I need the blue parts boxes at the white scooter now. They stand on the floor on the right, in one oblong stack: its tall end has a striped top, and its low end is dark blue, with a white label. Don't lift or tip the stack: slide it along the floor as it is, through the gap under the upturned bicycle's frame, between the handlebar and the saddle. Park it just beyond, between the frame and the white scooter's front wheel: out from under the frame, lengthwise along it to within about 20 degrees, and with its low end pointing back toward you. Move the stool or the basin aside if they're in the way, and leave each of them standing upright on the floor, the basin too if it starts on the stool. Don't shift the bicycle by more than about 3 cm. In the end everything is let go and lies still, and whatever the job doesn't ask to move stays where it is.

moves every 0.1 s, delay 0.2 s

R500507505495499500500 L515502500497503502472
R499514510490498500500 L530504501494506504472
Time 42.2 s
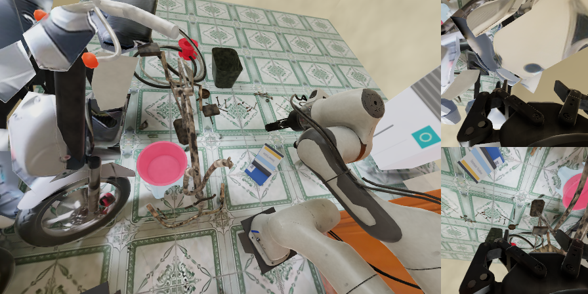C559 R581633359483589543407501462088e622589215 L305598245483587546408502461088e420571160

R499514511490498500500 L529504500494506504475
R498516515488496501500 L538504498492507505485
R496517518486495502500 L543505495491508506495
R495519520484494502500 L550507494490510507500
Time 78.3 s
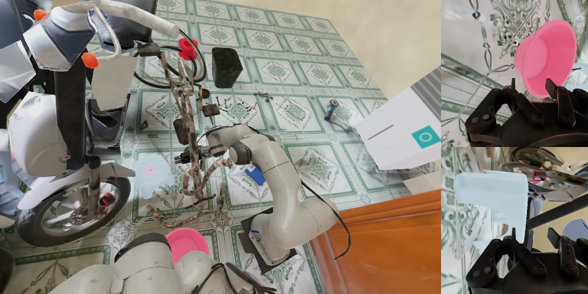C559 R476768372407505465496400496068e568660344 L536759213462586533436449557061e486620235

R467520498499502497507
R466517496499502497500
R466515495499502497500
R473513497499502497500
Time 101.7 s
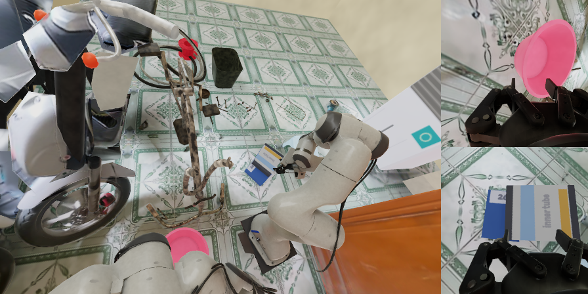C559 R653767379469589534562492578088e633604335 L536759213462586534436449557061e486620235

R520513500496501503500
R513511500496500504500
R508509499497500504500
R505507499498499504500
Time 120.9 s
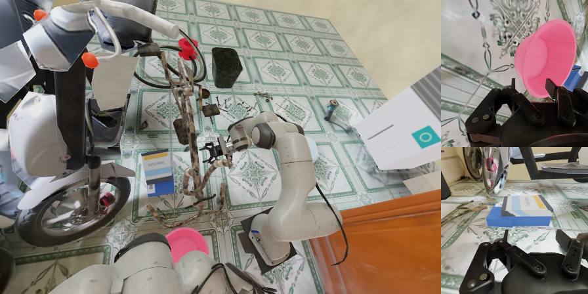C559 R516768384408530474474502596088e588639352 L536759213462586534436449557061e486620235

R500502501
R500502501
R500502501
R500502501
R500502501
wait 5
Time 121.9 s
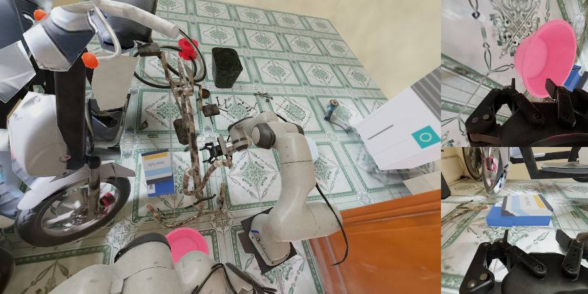C559 R516769384408530475474502596088e588639352 L536759213462586534436449557061e486620235

hold
hold
hold
hold
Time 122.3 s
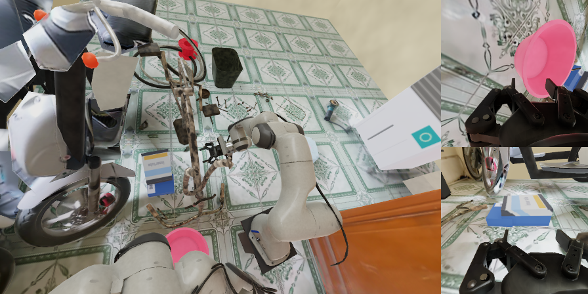C559 R516769384408530475474502596088e588639352 L536759213462586534436449557061e486620235

hold
hold
hold
hold
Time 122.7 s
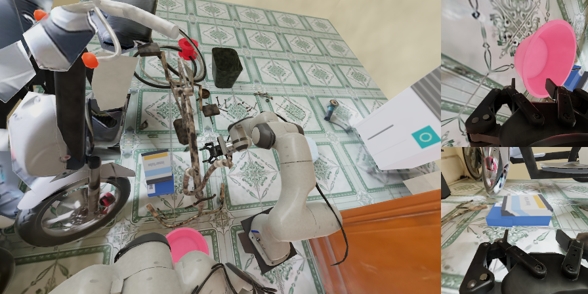C559 R516769384408530475474501596088e588639352 L536759213462586534436449557061e486620235

done
